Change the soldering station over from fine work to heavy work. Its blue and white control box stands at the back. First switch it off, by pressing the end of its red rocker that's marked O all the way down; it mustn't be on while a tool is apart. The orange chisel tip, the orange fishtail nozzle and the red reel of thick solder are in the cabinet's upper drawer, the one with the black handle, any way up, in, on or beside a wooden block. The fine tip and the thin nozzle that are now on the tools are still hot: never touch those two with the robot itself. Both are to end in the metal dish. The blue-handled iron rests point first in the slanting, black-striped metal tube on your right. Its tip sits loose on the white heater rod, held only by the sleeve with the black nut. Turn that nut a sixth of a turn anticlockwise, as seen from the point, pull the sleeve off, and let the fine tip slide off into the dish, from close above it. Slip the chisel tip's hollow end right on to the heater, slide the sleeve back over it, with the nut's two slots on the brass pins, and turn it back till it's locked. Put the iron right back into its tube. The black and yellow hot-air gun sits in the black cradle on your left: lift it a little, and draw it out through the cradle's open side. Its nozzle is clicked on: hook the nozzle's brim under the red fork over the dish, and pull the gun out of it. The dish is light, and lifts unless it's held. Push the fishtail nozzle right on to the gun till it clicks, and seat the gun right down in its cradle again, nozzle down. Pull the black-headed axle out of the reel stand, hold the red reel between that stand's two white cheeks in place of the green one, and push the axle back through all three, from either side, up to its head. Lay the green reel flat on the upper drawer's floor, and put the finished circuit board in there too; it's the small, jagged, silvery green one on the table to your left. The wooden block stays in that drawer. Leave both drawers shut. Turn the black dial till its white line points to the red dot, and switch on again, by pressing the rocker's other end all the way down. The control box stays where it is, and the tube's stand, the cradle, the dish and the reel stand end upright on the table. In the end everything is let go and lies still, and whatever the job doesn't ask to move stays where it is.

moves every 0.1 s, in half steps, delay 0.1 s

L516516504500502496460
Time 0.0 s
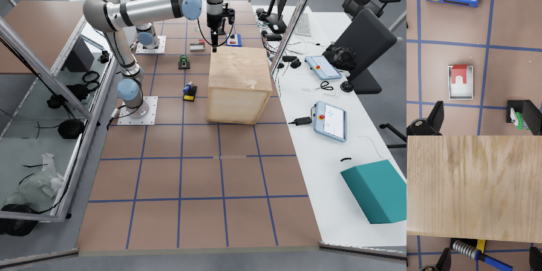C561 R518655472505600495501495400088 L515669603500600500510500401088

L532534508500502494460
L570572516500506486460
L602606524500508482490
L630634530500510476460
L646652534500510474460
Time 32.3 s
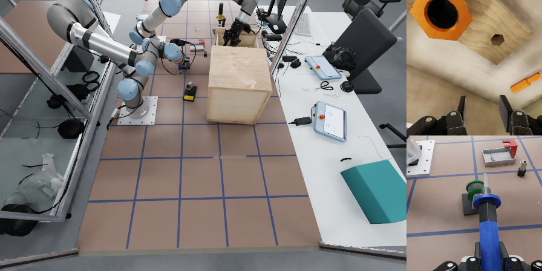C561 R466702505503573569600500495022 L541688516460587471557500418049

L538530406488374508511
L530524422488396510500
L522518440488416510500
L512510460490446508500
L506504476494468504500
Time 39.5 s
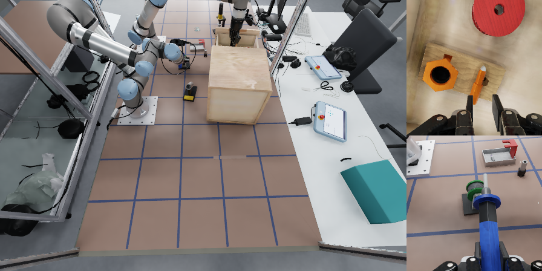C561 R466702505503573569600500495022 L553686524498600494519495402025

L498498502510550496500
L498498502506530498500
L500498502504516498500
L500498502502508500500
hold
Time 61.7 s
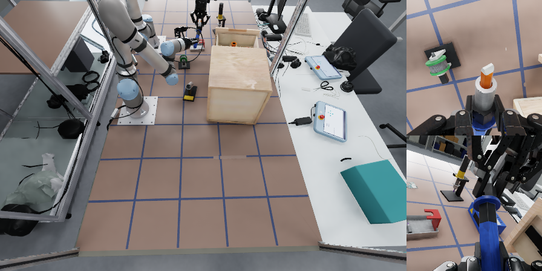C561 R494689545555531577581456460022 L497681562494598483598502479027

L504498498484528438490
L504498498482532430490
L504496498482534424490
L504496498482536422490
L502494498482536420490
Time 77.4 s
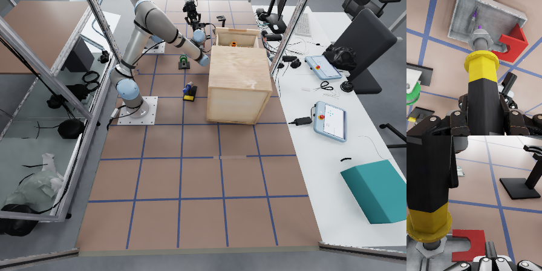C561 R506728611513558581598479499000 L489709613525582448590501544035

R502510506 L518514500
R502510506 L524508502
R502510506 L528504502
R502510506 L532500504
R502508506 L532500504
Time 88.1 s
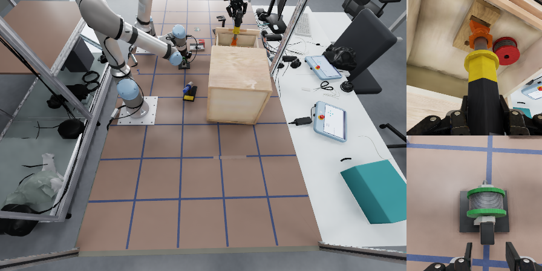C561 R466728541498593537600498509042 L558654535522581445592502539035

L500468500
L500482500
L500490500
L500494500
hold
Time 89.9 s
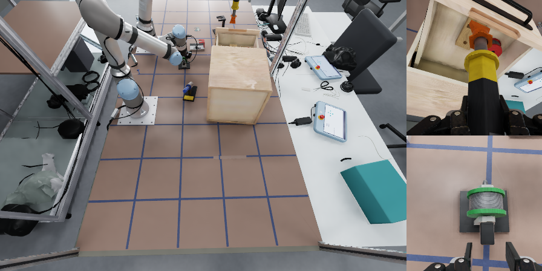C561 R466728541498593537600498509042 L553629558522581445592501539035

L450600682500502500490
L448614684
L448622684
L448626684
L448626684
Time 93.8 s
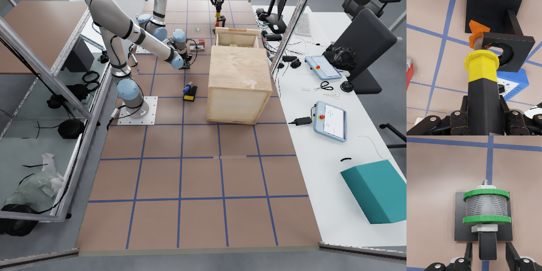C561 R466737545500593537599496510042 L540702676521581445593501537035

R498510502500500500460 L528526506
R498506500500500500460 L516526504
R498502500 L510526502
R498500500500500500471 L506518500
R498498500500500500479 L504514498
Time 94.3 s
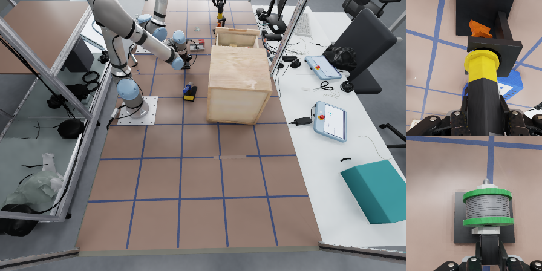C561 R466739546500593537599496510021 L543705677521581445593501537035

R498498498500500500479 L504508498
R498498498500500500479 L502506498
L502506500
L500504500
hold
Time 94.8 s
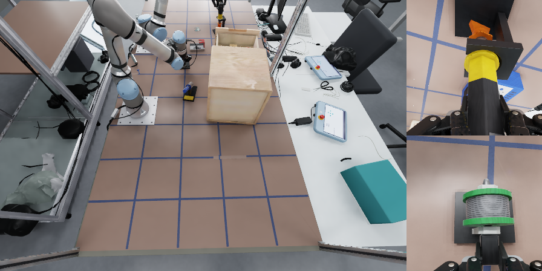C561 R466739545500593537599496510020 L544706677521581445593501537035

hold
hold
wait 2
L500498500500500500520
L500498500500500500520
L500498500500500500520
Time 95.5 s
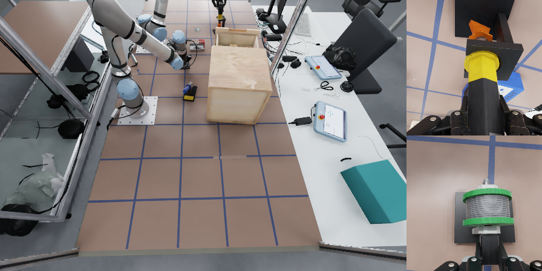C561 R466739545500593537599496510020 L544706677521581445593501537035

L500498500500500500520
L496482512500500500515
L492466524
L484436544
L476410564
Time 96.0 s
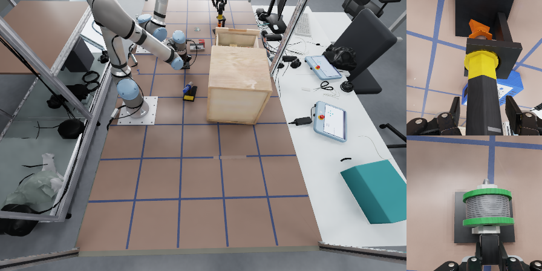C561 R466739545500593537599496510020 L544705678521581445593501537055

L460392536498502498525
L446382504494504498525
L430384444490506498525
L418390396488508498525
L408418358486510496511
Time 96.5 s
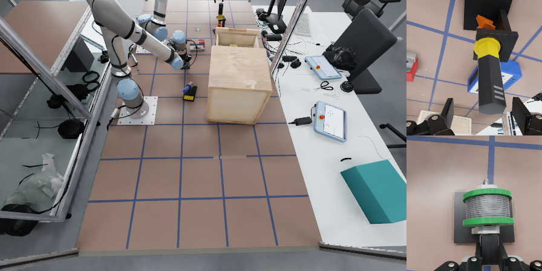C561 R466739545500593537599496510020 L537689681521579443594501535075

L400448334484510496500
L396488320482512496500
L394520312482512496500
L392544308482512496500
L392558306482512496500
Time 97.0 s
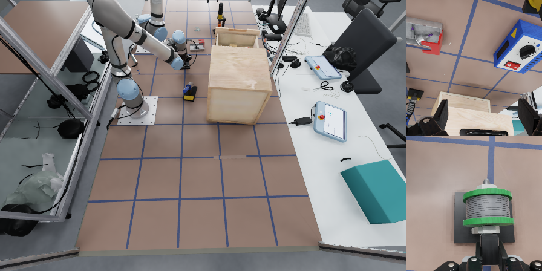C561 R466739545500593537599496510020 L523682657519574435595502530080

L390566304482512496500
L390570304482512496500
L390570304482512496500
L390572304482512496500
L390572304482512496500
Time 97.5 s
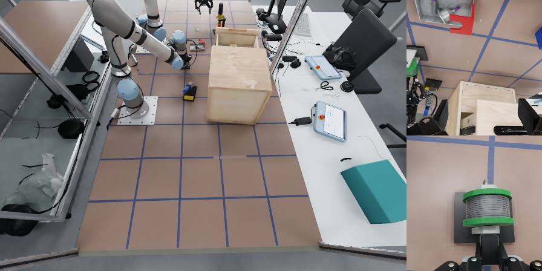C561 R466739545500593537599496510020 L507692627516567428597502524080

L390572304482510496500
L390572304482510496500
L390570304482510496500
L388570304482510494500
L388570304482510494500
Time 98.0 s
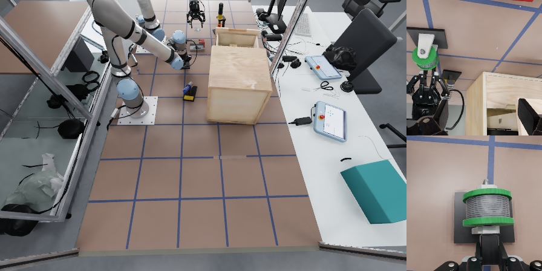C561 R466739545500593537599496510020 L491702598513560421598502518080

L388570304482510494500
L388572306482510496500
L390572310482510496500
L392572314482510496500
L416574356486508496500
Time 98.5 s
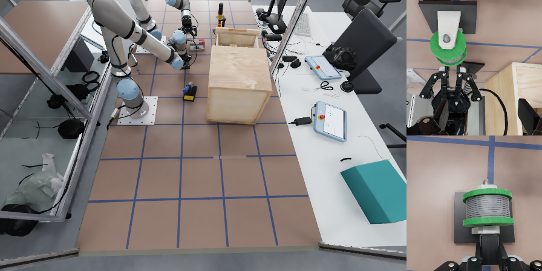C561 R466739545500593537599496510020 L474713569510552415599501512080

L438576398490506498500
L460558438494504498500
L476540466
L488522482
L494512492
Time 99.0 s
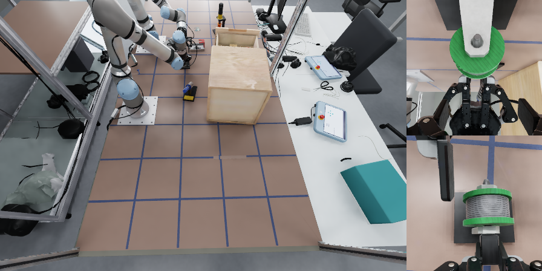C561 R466739545500593537599496510020 L466722554509548412600499509080

L496506496
L498502498
hold
hold
hold
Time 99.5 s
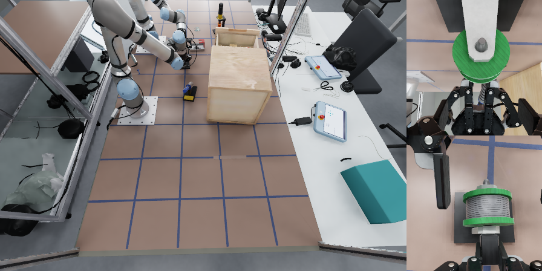C561 R466739545500593537599496510020 L465723553508547412600499509080

hold
L500514502
L500530502
L500556502500498500500
L498578500500496502500
L498584500
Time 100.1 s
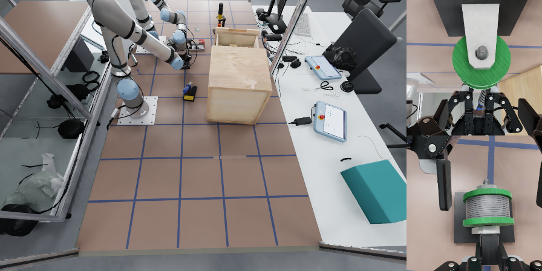C561 R466739545500593537599496510020 L465726553508547412600500509080

L498584500
L498564500
L498544500
L500526500500498500460
L500514500500498500460
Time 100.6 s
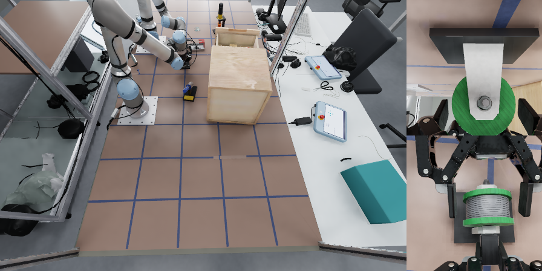C561 R466739545500593537599496510020 L465737553509547412599500511080

L500508500500500500460
L500504500
L500502500500500500460
L500502502500500500460
R502500492 L500502502500500500460
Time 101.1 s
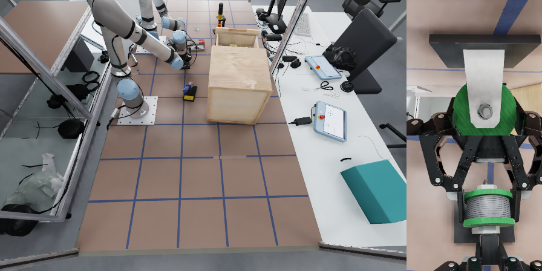C561 R466739545500593537599496510020 L465738553510547412599500511060

R502500484 L500502502500500500460
R504500464
R508500446
R510500430
R510500420
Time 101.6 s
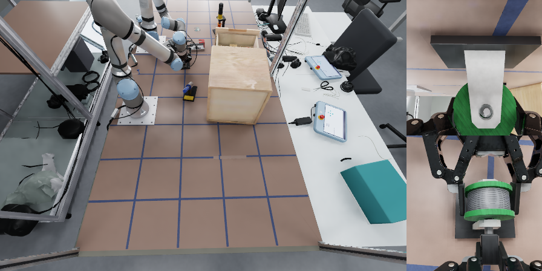C561 R466739542500593538599496510020 L465738553510547412599500511060

R510498416
R510500414
R508500424
R508500436
R504498456
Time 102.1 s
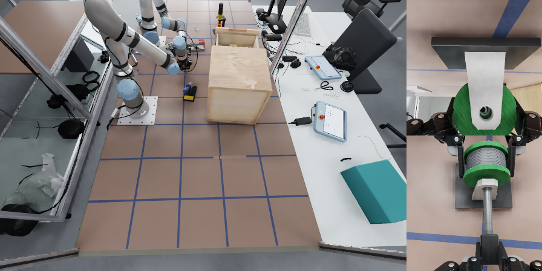C561 R468739530500593537599496510020 L465739553510547412599501511060

R504498472
R502498486
R502498492
hold
hold
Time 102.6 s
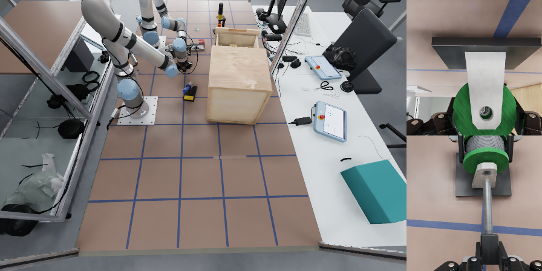C561 R468739526500593537599496510020 L465739553510547412599501511060

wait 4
L500486500
L500470500
L500448500
L500430500
L500410500
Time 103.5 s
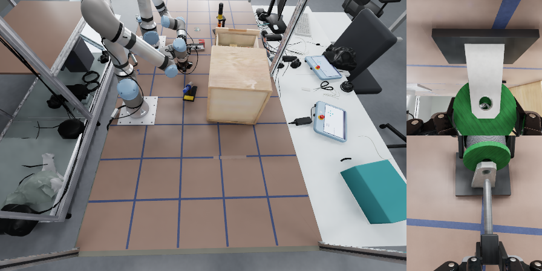C561 R468739525500593537599496510020 L465736553510547412599500511060

L498394498
L524378490514508480490
L550366482526514462490
L584360470544528438490
L612354462560538422490
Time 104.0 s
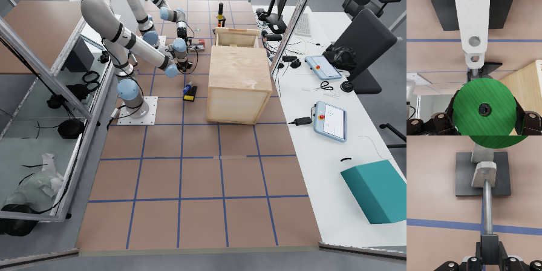C561 R468739525500593537599496510020 L468720552511550414599493509060

L634350456570548412490
L646348452576556408490
L654346450580564410490
L656346448584570414490
L656346448586576420490
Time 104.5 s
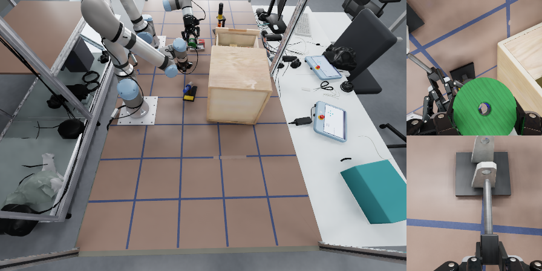C561 R468739525500593537599496510020 L487699547518572433585455474060

L656346448590580426490
L660362446592586436490
L666378446594588442490
L676412442596592452490
L686442440598594460490
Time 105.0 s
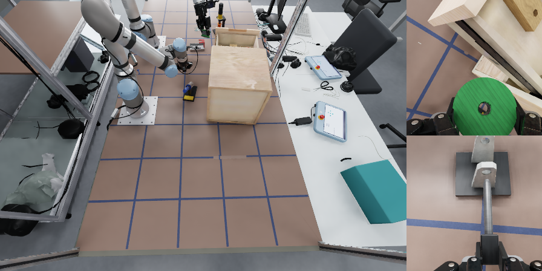C561 R468739525500593537599496510020 L511677540526589462544454423060

L678476442592588470490
L668502444586582478490
L624532458564560486490
L584556470542542492490
L546574482524524498490
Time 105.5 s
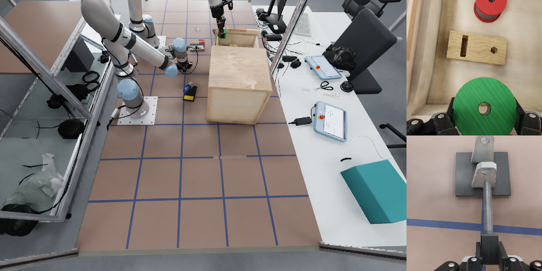C561 R468739525500593537599496510020 L537673532531595492500492400060

L524586490512512500490
L512596494506506500490
L504604498
L500600500
L498592500
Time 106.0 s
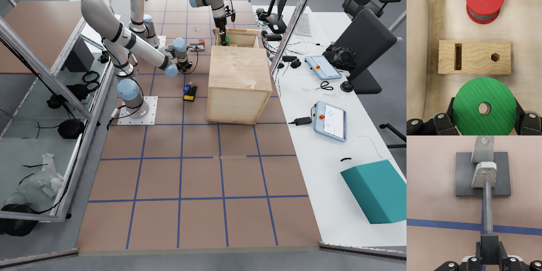C561 R468739525500593537599496510020 L541686530532595497492499400060

L498574500
L498558500
L498540500
L498526500
L498516500
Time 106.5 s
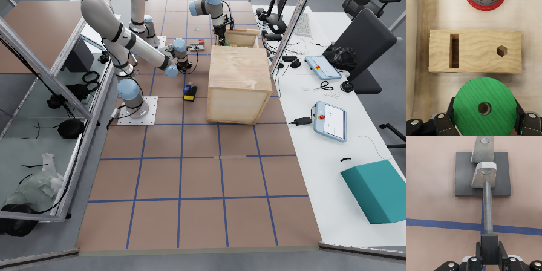C561 R468739525500593537599496510020 L541696530532595497492499400060

L498510498
L498506498
hold
hold
hold
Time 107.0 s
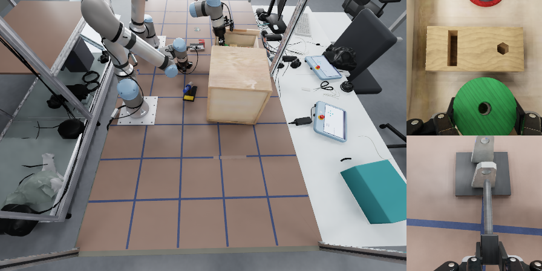C561 R468739525500593537599496510020 L541698530532595497492500400060

hold
hold
L500498502500500500514
L502496500500500500513
L500490500500500500513
L500486500500500500513
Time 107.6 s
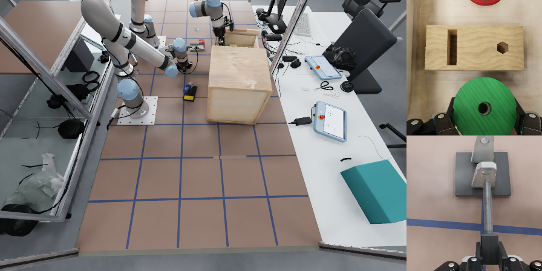C561 R468739525500593537599496510020 L541698530531595497492500400061

L494462502500500500510
L490440502
L510428500500502494500
L532422496498502490500
L590444490498504476505
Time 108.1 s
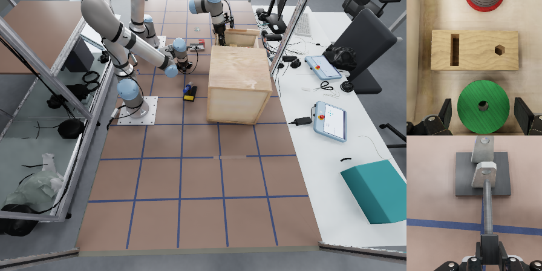C561 R468739525500593537599496510020 L541692530532595497492500400073

L642464484496508466505
L672486482496508460505
L684500482496508458505
L656504486498506464500
L626506488498506472500
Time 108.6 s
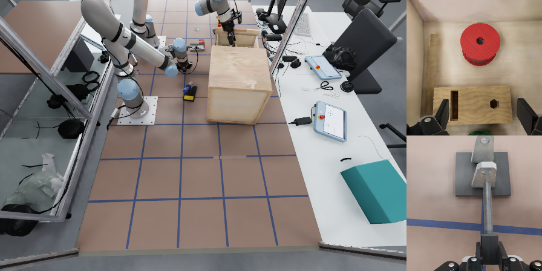C561 R468739525500593537599496510020 L560686528547588494488499401078

L584506494498504482500
L550504496500502488500
L528504500500502494500
L514502500
L506502502
